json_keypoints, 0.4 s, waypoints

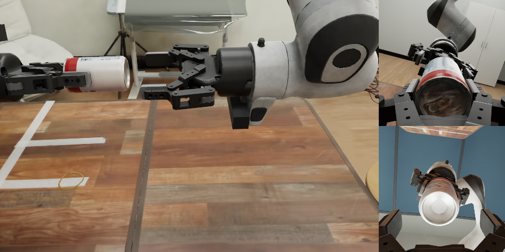R 413 80 258, 0 100 0, -99 0 -13, 85. L 415 175 258, 1 -100 1, -97 -1 25, 50. Camera -35 18 465, 83 0 -56, -1 -100 -2
{"right": {"points": [413.6, -40.1, 257.7, 465.3, 80.0, 264.3, 361.2, 79.7, 250.9]}, "left": {"points": [414.3, 294.5, 256.9, 381.4, 174.3, 266.3, 449.4, 174.8, 248.8]}}

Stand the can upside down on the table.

{"right": {"points": [416.8, 14.4, 258.9, 467.0, 135.2, 265.1, 362.9, 133.6, 251.8]}, "left": {"points": [412.8, 293.4, 257.7, 399.3, 173.3, 261.9, 428.5, 173.5, 254.3]}}
